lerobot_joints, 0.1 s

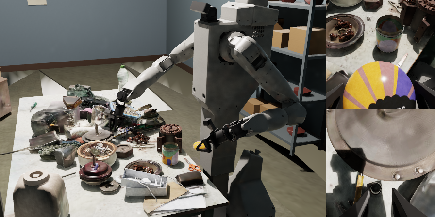R joints -26 -57 52 96 -54 -42 3, 574 -262 55, 43 31 -85, 57 -82 -1, 28. L joints -43 10 33 -130 -6 15 76, 260 311 162, 50 -65 -57, -79 -62 1, 87. Camera 967 1698 912, -32 -88 -34, -94 34 0
{"right_j1.pos": -25.7, "right_j2.pos": -56.5, "right_j3.pos": 52.4, "right_j4.pos": 96.2, "right_j5.pos": -54.2, "right_j6.pos": -42.2, "right_j7.pos": 2.7, "right_grip.pos": 31, "left_j1.pos": -43.1, "left_j2.pos": 9.6, "left_j3.pos": 33.3, "left_j4.pos": -129.7, "left_j5.pos": -5.5, "left_j6.pos": 15.0, "left_j7.pos": 75.6, "left_grip.pos": 96}

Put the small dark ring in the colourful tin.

{"right_j1.pos": -25.6, "right_j2.pos": -55.5, "right_j3.pos": 53.6, "right_j4.pos": 93.8, "right_j5.pos": -52.6, "right_j6.pos": -40.1, "right_j7.pos": 3.6, "right_grip.pos": 33, "left_j1.pos": -43.1, "left_j2.pos": 9.6, "left_j3.pos": 33.3, "left_j4.pos": -129.7, "left_j5.pos": -5.5, "left_j6.pos": 15.0, "left_j7.pos": 75.6, "left_grip.pos": 51}
